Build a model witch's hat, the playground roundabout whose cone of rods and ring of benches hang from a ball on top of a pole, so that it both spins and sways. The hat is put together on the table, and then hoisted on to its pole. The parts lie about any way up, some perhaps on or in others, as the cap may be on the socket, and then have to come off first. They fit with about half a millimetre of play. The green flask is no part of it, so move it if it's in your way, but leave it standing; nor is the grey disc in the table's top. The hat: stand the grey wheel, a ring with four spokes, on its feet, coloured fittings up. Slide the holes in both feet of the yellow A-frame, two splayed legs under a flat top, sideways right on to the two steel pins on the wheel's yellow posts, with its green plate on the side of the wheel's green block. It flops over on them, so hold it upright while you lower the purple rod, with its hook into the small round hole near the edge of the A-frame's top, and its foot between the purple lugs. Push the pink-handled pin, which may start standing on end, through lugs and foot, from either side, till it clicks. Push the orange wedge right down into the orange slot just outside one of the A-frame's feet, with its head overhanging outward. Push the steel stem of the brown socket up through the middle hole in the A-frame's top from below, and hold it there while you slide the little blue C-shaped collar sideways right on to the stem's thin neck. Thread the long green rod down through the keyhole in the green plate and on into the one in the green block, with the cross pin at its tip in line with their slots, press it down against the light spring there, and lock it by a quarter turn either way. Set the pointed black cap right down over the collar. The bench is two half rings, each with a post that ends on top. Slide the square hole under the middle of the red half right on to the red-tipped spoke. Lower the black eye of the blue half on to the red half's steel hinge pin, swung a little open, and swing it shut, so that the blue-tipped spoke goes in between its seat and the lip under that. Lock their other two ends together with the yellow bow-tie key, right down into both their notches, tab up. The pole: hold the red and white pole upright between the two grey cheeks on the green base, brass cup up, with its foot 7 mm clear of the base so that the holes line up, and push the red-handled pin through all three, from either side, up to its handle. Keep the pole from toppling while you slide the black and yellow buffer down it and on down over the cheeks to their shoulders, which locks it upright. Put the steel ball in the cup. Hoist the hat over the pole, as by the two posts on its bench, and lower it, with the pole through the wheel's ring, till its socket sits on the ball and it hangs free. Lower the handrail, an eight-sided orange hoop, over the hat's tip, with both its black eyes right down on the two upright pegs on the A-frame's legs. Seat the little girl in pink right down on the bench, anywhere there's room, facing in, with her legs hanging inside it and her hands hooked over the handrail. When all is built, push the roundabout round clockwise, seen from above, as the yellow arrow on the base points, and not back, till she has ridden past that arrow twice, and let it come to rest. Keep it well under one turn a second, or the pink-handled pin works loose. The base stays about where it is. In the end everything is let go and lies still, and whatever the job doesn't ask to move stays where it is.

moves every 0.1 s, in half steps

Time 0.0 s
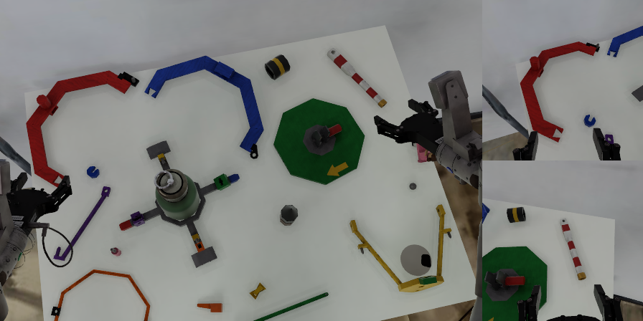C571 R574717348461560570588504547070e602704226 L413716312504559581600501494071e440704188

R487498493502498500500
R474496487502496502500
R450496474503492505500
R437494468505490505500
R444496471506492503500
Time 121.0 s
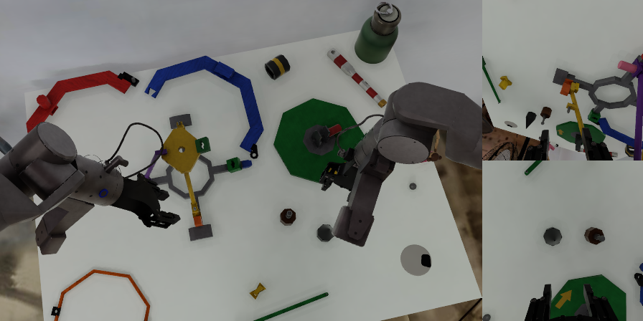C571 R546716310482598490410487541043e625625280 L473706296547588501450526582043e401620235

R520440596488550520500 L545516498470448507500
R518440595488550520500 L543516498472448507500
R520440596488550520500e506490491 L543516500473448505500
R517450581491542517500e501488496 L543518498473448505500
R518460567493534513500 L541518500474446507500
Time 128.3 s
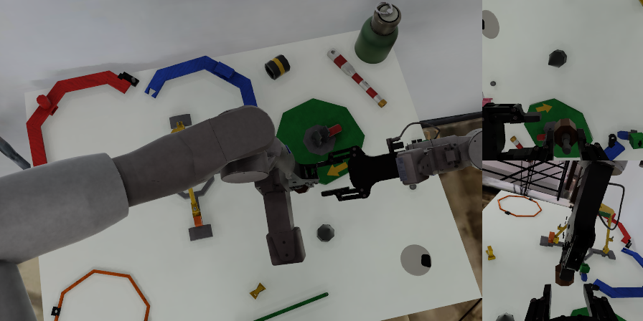C571 R536707310407535489479473594043e638639265 L528709309534594507407535489029e438617267

L504494501
L504496501
L502496500
hold
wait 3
R486506497
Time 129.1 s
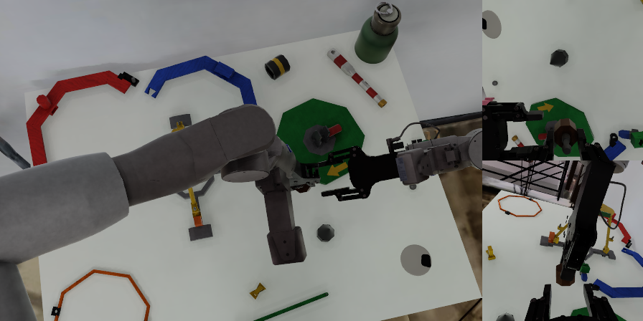C571 R536707310407536489479473594043e638639266 L528708309535594507407535489029e438616267

R476512495
R473512493
R479510494
R482508497
R484506497
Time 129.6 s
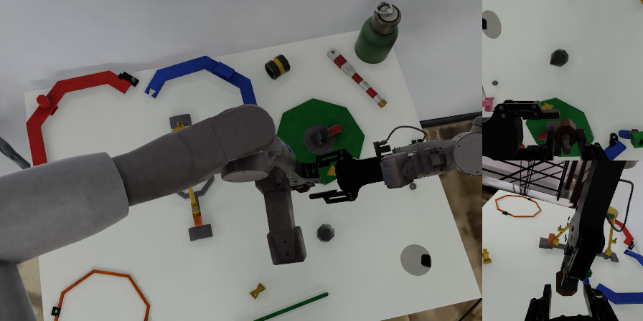C571 R531709310407536489479473594043e636639268 L528708309535594507407535489029e438616267

R486506497
R486506497498500500493
R484506497498500500493
R488504498498500500495
R492502498
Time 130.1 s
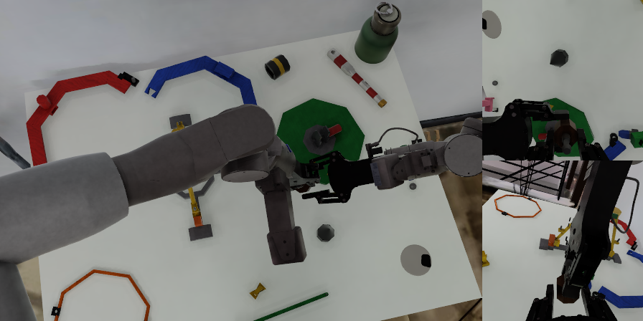C571 R528711309407536489478474594036e635640270 L528708309535594507407535489029e438616267

R496500499500500502463
R498500500500500502464
R498500500500500500472
R498500502500500500471
R500500502500500500471
R500500500
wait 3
L502500500500500500514
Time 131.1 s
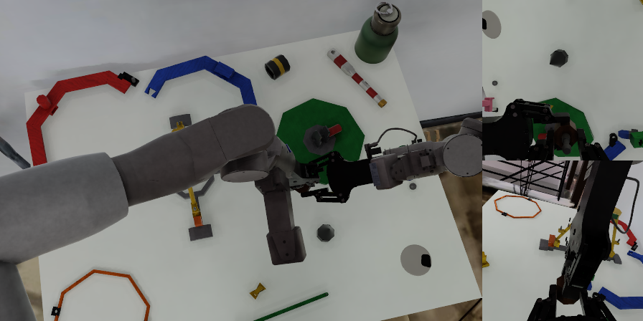C571 R528711309407536489479474594029e634640270 L528708309535594506407535489029e438616267

L502500500500500500508
L502500500500500500506
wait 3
L496498499
L494492499
L490482498500500500504
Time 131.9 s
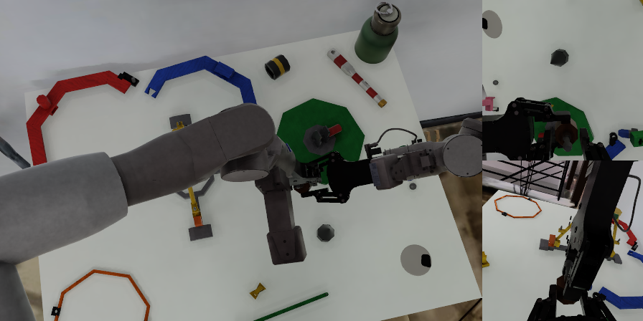C571 R528711309407536489479474594029e634640270 L528708309535594507407535489037e438616267

L490474498
L488466498
L486462497
L488470498
L492482498e487500493
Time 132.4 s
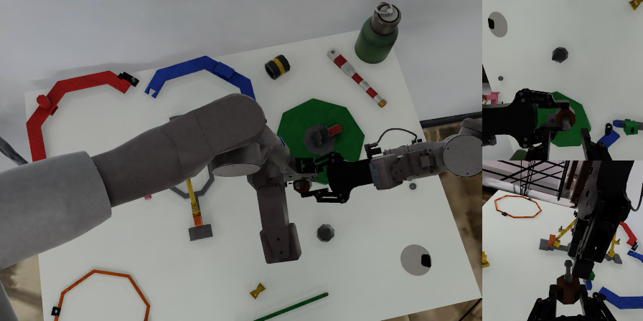C571 R528711309407536489479474594029e634640271 L525700308535593507407535489040e435612264

L496492497e490506498
hold
hold
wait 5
R485500503498500502490 L496488499
R470502507495500505490 L492474498
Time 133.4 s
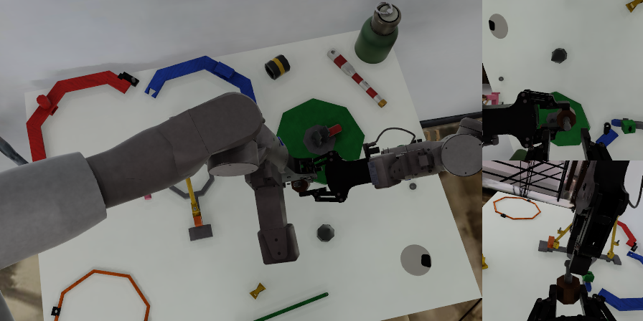C571 R527710309407535489479475594029e634640271 L525699308535594506407535489040e434613264

R447506510490498508490 L474462497
R435510512488498510490 L458460494
R441508509490496508490 L458468494
R441510509488496508490 L453478491
R434510514488498510490 L443484487
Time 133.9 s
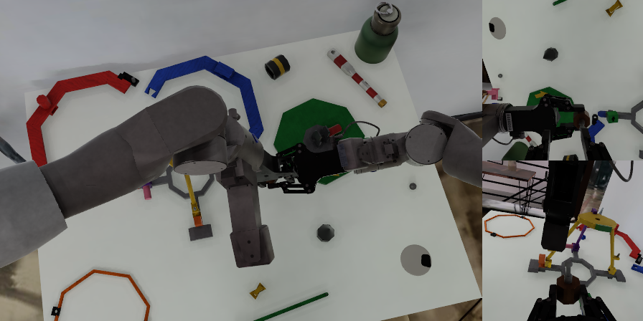C571 R511711313404524484480482596029e622645282 L515691305535593506407536489040e425609257

R429510511488498510490e447542533 L435488488e444512465
R429510511488496512490e446548528 L435488488e444516463
R428510513486498511490 L438486484
R429512511488498510490 L439486486
R429510511488498510490 L447490490
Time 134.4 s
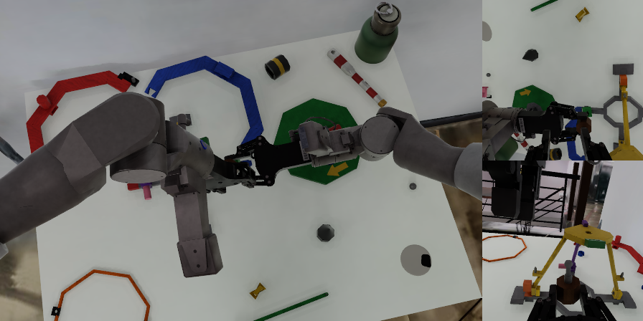C571 R495712316403514481480490597029e609654289 L500688302535593506407536489040e414611248

R433508512488498512490 L459492492
R439508509490498510490 L467494494
R454508507493498507490 L476494495
R464506505493498505490 L484498497
R470506507495500505490 L490498498e491510494
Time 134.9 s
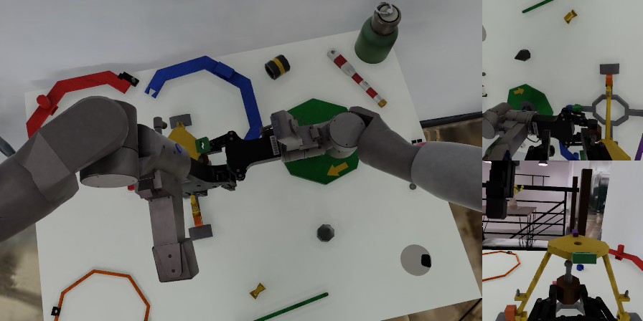C571 R482712319402504479479496598029e596662292 L493687300535593506407536489040e409612243

R473506505495500503490 L492498498
R477504502495500503490 L496498499
R481504503 L496500499
R485504501498498502490 L496500499
R489502502e491516494
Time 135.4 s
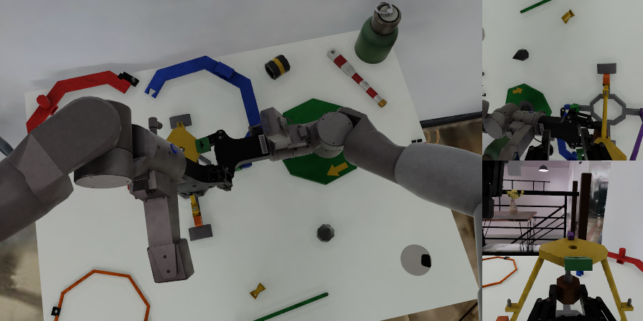C571 R477713319402501478478498598029e590665292 L491687300535593507407536489040e408613242

R489504502498500502490e491516494
R487504502
R487504502496500501490
R492502500
R498504500
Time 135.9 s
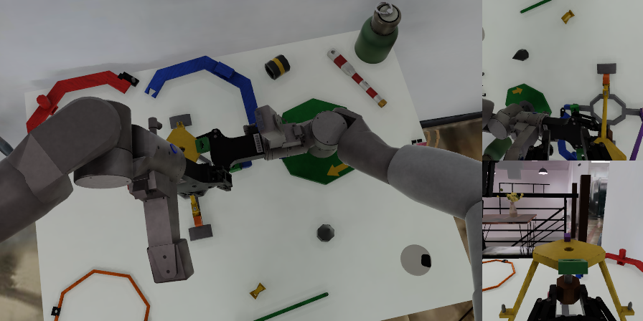C571 R475713320402500478478500598029e588668291 L491687300535593507407536489040e408613242

R498502500
hold
R498498500
R500494500
R500492500
R500492502
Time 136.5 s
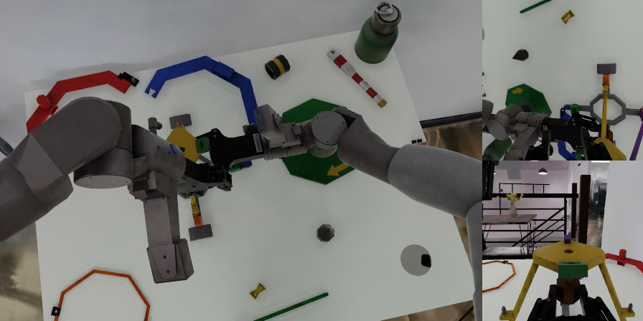C571 R475712320402500478478500598029e589667291 L491687300535593507407536489040e408613242

R500494500
R500494500
R502496500
R502496500
R500496500
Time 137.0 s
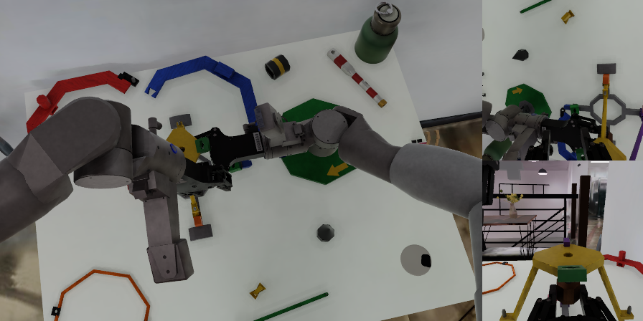C571 R475711320402499478478500598029e589667292 L491687300535593507407536489040e408613242

R500494500
R500492498
R500490500
R500488500
R502488500
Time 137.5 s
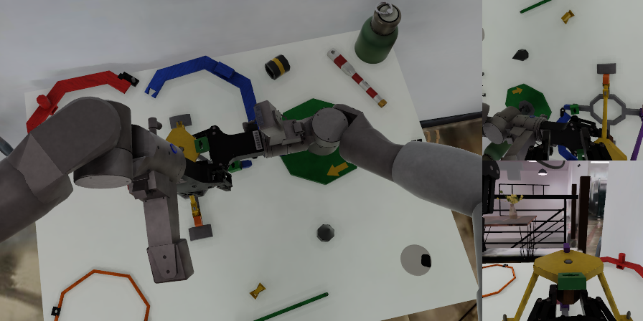C571 R475709320402499478478501598029e590665292 L491687300535593507407535489040e408613242

R502490498
R500492498
R500496498
R502496500
R502498500
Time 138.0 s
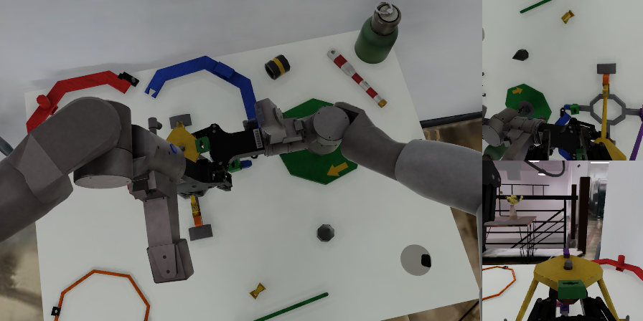C571 R475707320402499478478500598029e591664292 L491687300535593507407535489040e408613242

R500496498
R500496498
hold
R502498498
R500496498
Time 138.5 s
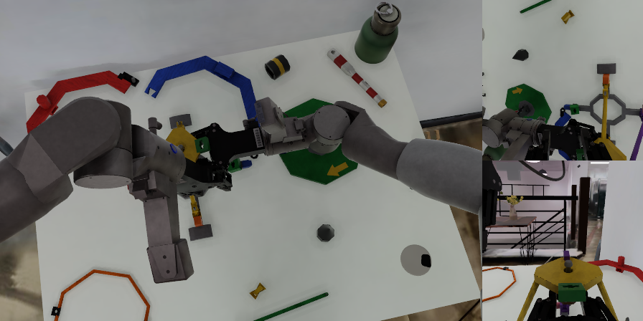C571 R475706320402499478478500598029e592664292 L491687300535593507407535489040e408613242

R500496500
R500496498
R502496498
R502496498
R500498500
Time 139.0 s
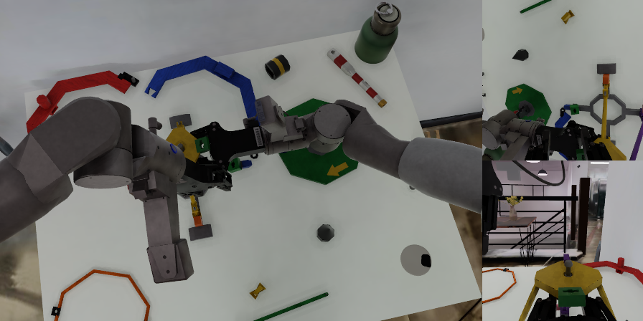C571 R475705320402499478478500598029e592663293 L491687300535593507407535489040e408613242

R500498500
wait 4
L487508504504504501500
L475514505506508501500
L456526508507510503496
L445534512511514504500
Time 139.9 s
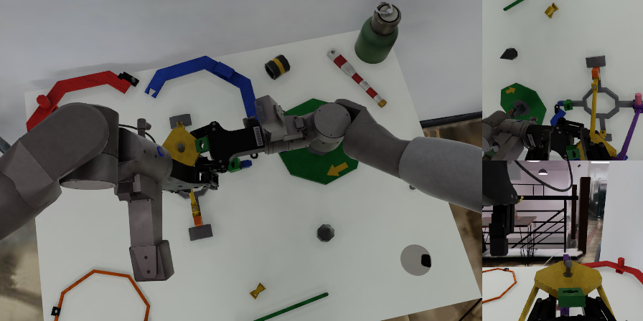C571 R475705320402500478478500598029e592663293 L486689302533594509406534496039e406615240

L453530509510510502500
L454530507510510502500
L447532512513514505500
L443534511511514504500
L445534510512514502500
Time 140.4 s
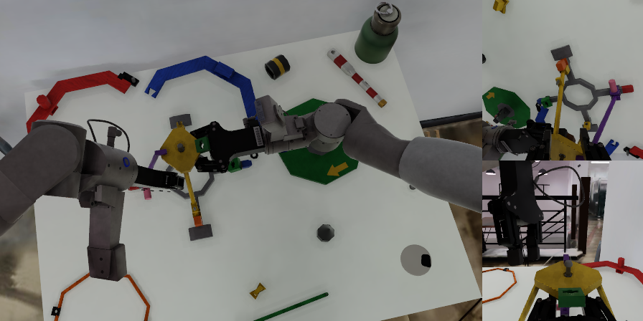C571 R475705320402500478478500598029e592663293 L472697305531594516405529512037e400622234

L440536513512514502500
L443536511511512504500
L442534513511512504500
L443534511512514502500
L443534511512514502500
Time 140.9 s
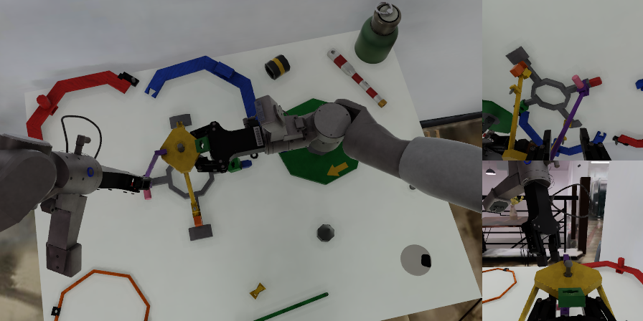C571 R475705320402500478478500598029e592663293 L455706309529593525407521530037e395632226

L443536511512514502500
L441536511512514502500
L443536511512512502500
L441536511511512504500
L439538511511514504500
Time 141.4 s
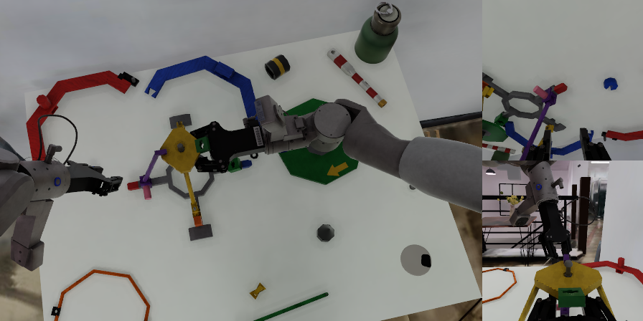C571 R475705320402500478478500598029e592663293 L441715313529590532412513545037e393636221

L441536511511512504500
L439538511511512504500
L441536511511512504500
L446532508509510504500
L460524505507508503500
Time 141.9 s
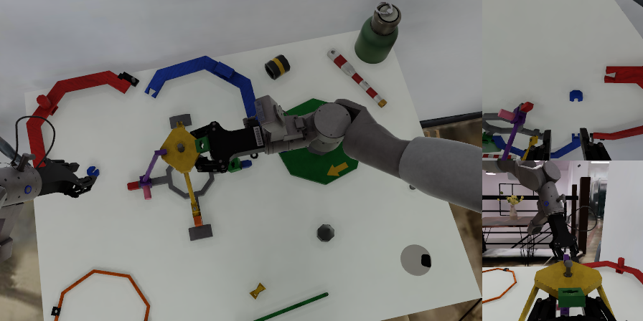C571 R475705320402500478478500598029e592663293 L428722316530588538417504556037e392636218

L477526506506506503500
L486528508
L493526507500502500500
L495522507502504500500
L497518506
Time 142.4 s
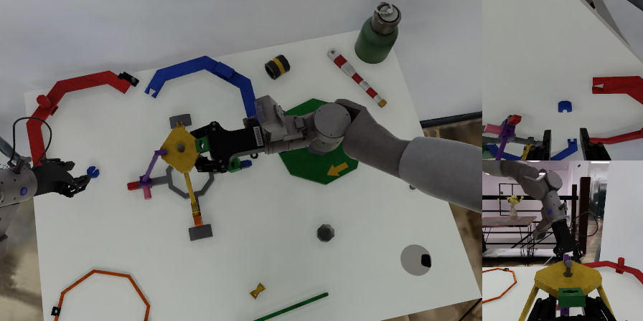C571 R475705320402500478478500598029e592663293 L424727318530587540419501559037e393638220

L497516504
L501514504
L503514505
L505516505
L504510503
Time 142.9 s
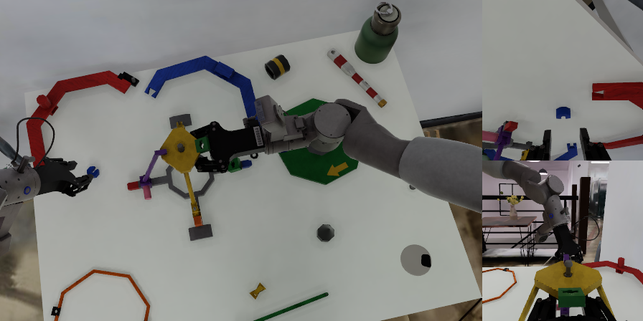C571 R475705320402500478478500598029e592663293 L424730319530587540419501559037e394639222

L502506500
hold
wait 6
L505512505
L510522510
L510526510
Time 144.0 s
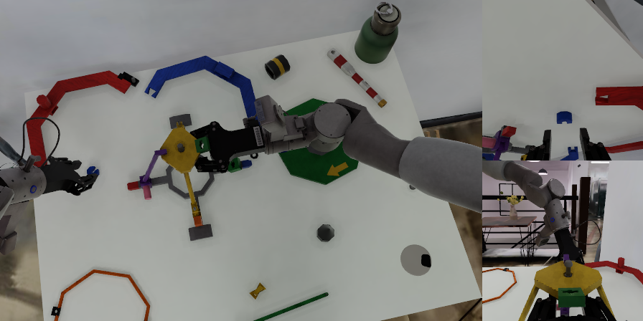C571 R475705320402500478478500598029e592663293 L425733320530587540419501559037e394640224

L507522507
L505518507
L503514505
L503512505
L503512505500500502492
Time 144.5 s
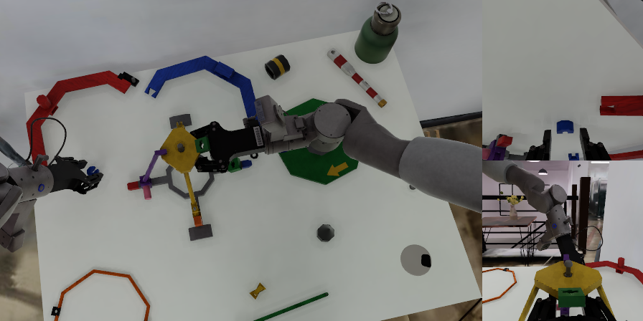C571 R475705320402500478478500598029e592663293 L426737322530587540419501559035e395641227

L505512505500500502492
L503508505500500500495
L500506502
L500502500500500500471
L502502500500500500471
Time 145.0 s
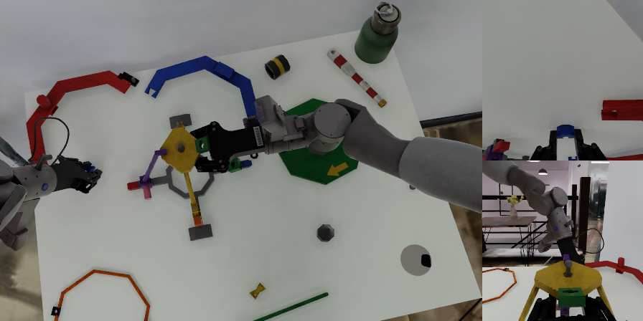C571 R475705320402500478478500598029e592663293 L427739323530587540419501559022e396642228

L502500500500500500479
L500500500500500500479
L500500500500500500479
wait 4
L500484500
L500468500
L510430500502498500490
L521406498502494500490
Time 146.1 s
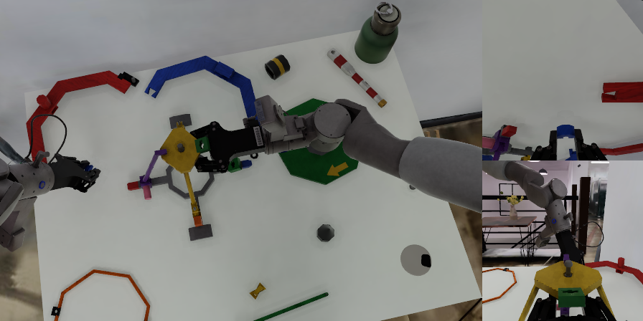C571 R475705320402500478478500598029e592663293 L428731322529587539418501558022e395639226

L539388499504490499490
L552386496504488499490
L567394488504486501490
L578402486504482501490e495498483
L587412482504482499490e499504496
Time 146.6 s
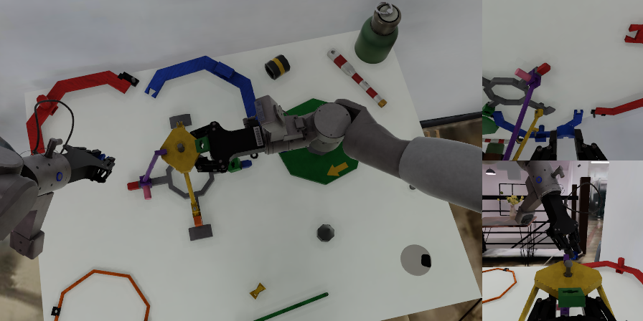C571 R475705320402500478478500598029e592663293 L443706319522587544410501544022e393634221

L589418480504480499490
L592426479504480501490
L595428482504480501490
L587452484504482501490
L572476487504486503490
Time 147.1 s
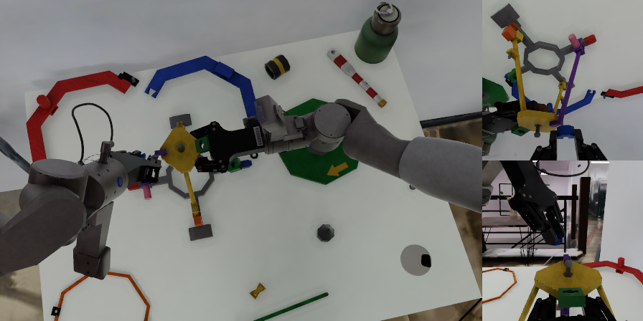C571 R475705320402500478478500598029e592663293 L464692314513586549403501524022e395631227

L560492485502488502490
L543494490502492500490
L529506499
L517516509502496500490
L515520509
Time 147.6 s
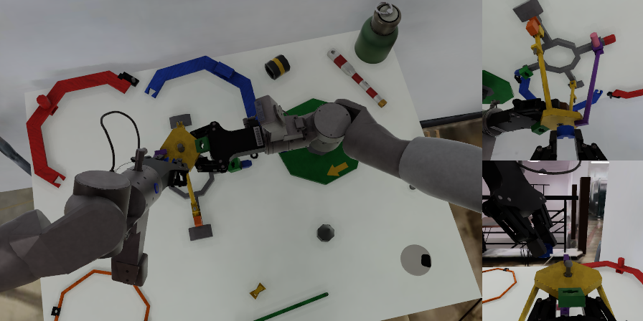C571 R475705320402500478478500598029e592663293 L473693313510585551402501519022e399630234

L511516508
L509512508500498500490
L507510505
L504508509
L502508513
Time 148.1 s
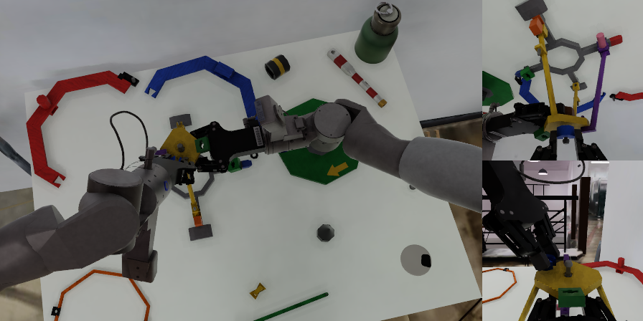C571 R475705320402500478478500598029e592663293 L475696315510585551402501518022e400631237

L501506515
L502504509
L501502504
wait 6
L498500500
L498502502
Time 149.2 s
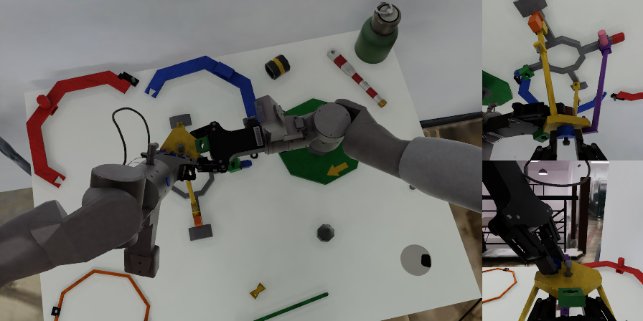C571 R475705320402500478478500598029e592663293 L475696316510585551402501517022e401631238

L499502506
L500502510
L502500509
L501500506
L501500504
